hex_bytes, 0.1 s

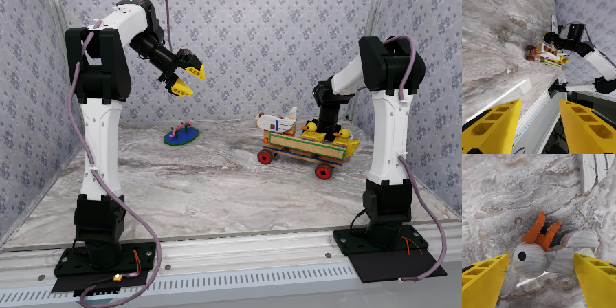R 325 480 897, 10 93 35, 91 6 -41, 91. L -102 231 794, 76 65 2, 64 -74 -20, 55. Camera 510, 0 50 87, 100 0 0

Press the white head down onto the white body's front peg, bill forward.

8047FB7FD8008008000538167F58068038138176C9
